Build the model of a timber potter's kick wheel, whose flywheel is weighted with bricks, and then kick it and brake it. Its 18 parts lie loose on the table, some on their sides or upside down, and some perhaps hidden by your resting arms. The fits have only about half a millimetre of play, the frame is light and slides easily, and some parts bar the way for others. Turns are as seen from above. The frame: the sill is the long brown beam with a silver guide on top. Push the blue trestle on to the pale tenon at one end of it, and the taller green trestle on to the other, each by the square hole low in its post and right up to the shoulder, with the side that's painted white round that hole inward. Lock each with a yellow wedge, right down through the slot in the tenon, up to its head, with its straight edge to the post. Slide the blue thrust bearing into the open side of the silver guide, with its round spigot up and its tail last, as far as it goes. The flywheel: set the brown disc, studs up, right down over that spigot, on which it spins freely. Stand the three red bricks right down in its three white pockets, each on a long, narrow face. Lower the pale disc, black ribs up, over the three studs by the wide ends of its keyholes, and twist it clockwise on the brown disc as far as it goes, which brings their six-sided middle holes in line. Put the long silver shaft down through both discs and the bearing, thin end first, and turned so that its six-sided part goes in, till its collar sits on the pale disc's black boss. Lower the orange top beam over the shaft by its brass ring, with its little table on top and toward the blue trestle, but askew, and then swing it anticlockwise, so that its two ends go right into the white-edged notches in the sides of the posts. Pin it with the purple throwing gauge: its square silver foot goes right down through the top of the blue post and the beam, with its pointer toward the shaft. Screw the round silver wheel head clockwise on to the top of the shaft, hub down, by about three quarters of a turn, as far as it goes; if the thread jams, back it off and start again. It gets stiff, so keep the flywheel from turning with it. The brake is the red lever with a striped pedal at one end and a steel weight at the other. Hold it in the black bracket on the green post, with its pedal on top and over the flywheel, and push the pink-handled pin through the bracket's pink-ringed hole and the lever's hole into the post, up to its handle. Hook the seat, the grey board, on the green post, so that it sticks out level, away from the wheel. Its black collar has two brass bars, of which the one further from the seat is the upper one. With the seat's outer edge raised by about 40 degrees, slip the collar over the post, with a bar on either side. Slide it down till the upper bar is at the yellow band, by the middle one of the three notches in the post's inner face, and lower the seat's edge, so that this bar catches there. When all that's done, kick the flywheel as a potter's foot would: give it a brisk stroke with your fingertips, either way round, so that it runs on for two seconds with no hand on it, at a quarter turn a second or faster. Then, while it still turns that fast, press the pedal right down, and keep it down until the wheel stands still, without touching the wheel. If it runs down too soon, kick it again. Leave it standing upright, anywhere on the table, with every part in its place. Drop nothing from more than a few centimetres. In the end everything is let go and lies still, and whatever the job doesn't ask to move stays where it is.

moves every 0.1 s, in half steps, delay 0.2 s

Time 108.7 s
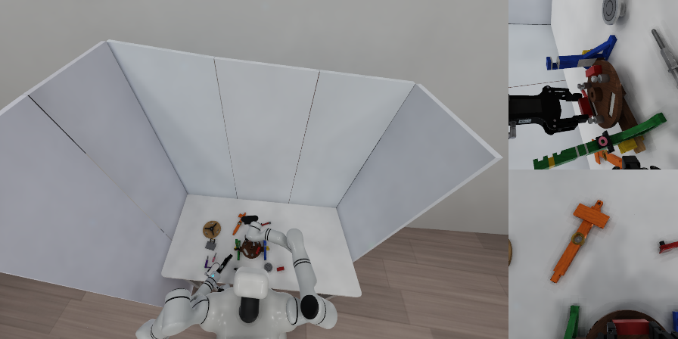C551 R487818360492598520600507507044e538721321 L457817337546539580467591474000e395747241

R499508499
R499512496
R500510497
R499510499
R497512500
R499510499
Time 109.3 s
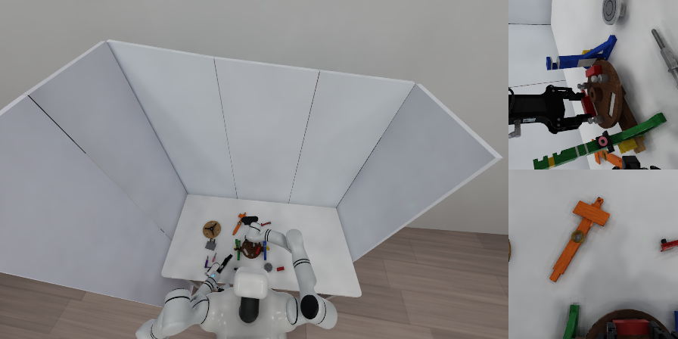C551 R487820360492598520600507507044e538722321 L457817337546539580467591474000e395747241

hold
hold
hold
hold
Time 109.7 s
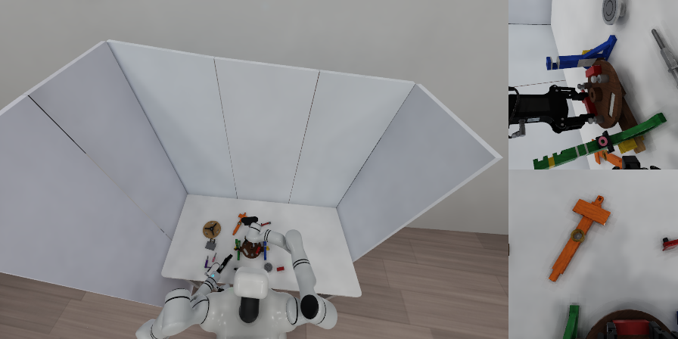C551 R486821359492598520600507507044e538722321 L457817337546539580467591474000e395747241

R500500500500498500514
R500500500500498500509
R500500500500500500507
hold
hold
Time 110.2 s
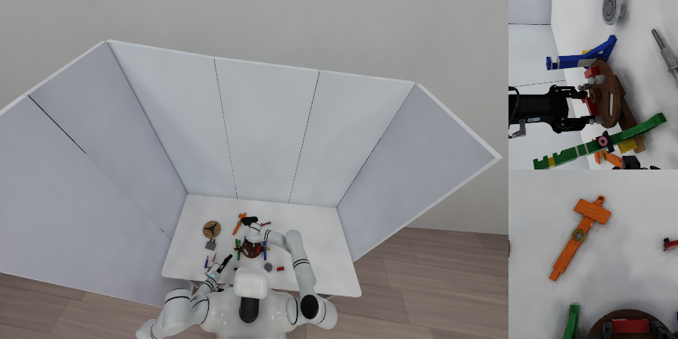C551 R486821359492598520599507508052e538722321 L457817337546539580467591474000e395747241

hold
R503472494
R504444487
R504458499
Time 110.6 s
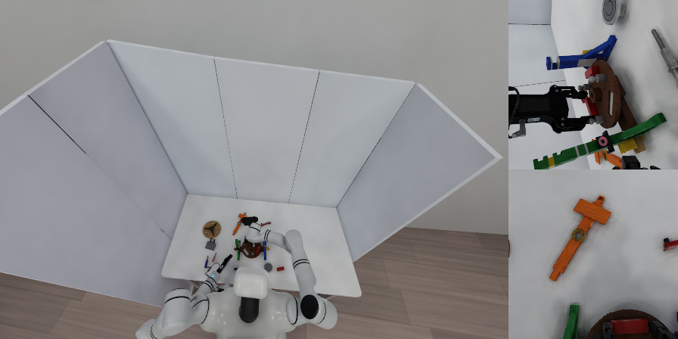C551 R486820359492598520599507508052e538722321 L457817337546539580467591474000e395747241

R504486507
R503498503
hold
hold
